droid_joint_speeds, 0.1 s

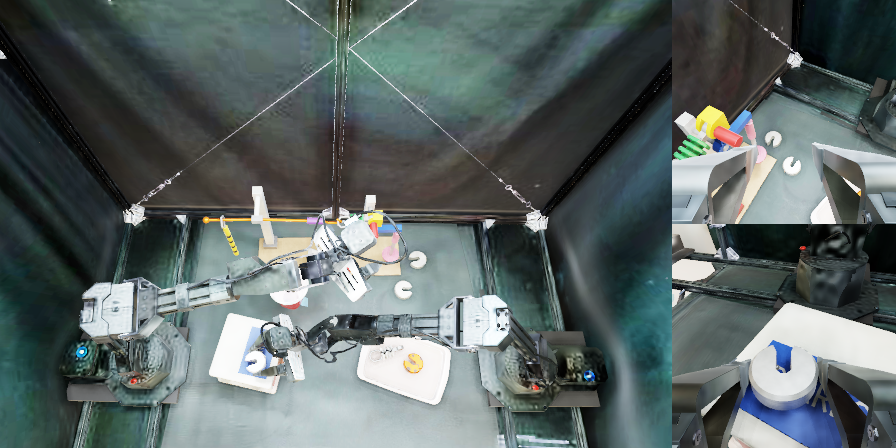R joints -7 32 -1 -73 -22 63, -11 185 123, -27 88 -40, 96 29 -1, 49. L joints 9 9 -21 23 51 -28, 156 -68 371, 43 -70 -57, -86 -52 -1, 41. Camera -210 14 1242, 45 -1 -89, 1 -100 2

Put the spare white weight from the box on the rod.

[-0.23, -0.36, 0.45, -0.15, -0.40, -0.03, 0.44, 0.00, 0.00, 0.00, 0.00, 0.00, 0.00, 0.37]
